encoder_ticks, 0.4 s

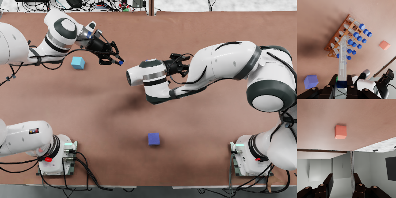R joints 45 35 24 -96 -59 68 -33, 407 -189 250, 43 -84 -32, 89 45 1, 42. L joints 12 -1 -36 -134 -61 121 -17, 404 172 260, -20 -73 -65, 60 -62 51, 20. Camera -91 18 1045, 35 1 -94, 0 -100 -1
2563,2442,2317,950,1371,2818,1668,42,2187,2035,1636,524,1349,3422,1852,20

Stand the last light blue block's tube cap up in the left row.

2523,2381,2322,886,1404,2844,1664,42,2145,1954,1599,444,1188,3488,1759,0
